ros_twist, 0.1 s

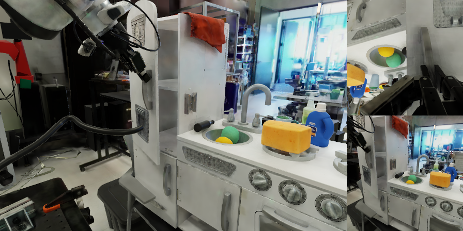R 571 141 195, 58 -11 -81, 19 98 0, 14. Camera 237 -430 253, 59 76 -26, 79 -62 0

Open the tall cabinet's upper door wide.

twist: {linear: {x: -0.069, y: 0.035, z: 0.000}, angular: {x: 0.02, y: 0.02, z: -0.34}}
gripper: {position: 0.000}
